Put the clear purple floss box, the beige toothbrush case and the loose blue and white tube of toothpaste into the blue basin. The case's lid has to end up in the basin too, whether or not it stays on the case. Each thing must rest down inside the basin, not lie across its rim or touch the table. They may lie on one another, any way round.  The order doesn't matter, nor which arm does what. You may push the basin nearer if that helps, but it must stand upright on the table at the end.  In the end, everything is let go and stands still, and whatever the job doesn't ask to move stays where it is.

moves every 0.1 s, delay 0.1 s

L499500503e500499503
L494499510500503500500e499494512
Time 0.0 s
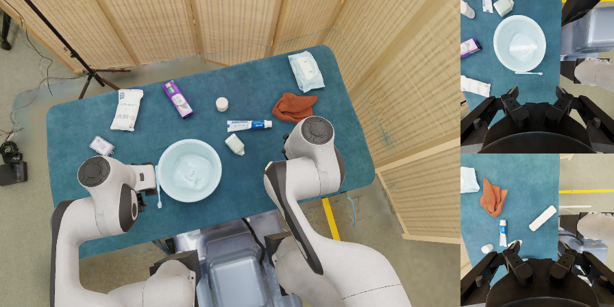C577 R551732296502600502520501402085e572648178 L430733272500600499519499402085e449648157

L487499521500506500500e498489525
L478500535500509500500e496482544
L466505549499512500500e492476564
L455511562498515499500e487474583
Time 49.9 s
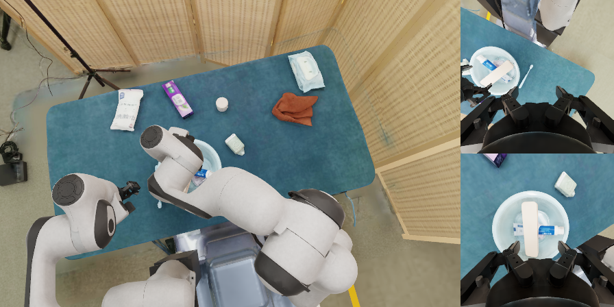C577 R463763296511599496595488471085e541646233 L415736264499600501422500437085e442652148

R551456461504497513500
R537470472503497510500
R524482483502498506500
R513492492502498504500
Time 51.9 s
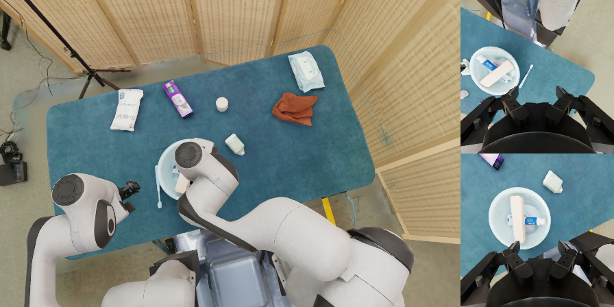C577 R476752286500600500596500473085e561640218 L415736264499600501422500437085e442652148

hold
hold
hold
hold
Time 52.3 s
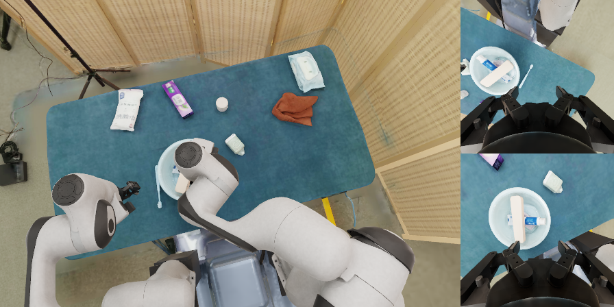C577 R476752286500600500596500473085e561640218 L415736264499600501422500437085e442652148

hold
hold
hold
hold
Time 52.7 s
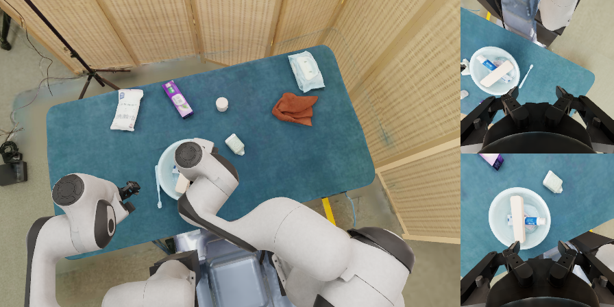C577 R476752286500600500596500473085e561640218 L415736264499600501422500437085e442652148

done
